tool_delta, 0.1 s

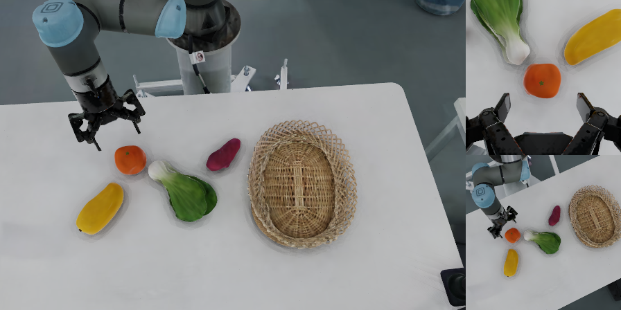R -253 760 433, 13 96 -24, -88 0 -47, 88. Camera 864, 0 89 46, 100 0 0

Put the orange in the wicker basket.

R500500510500500500500
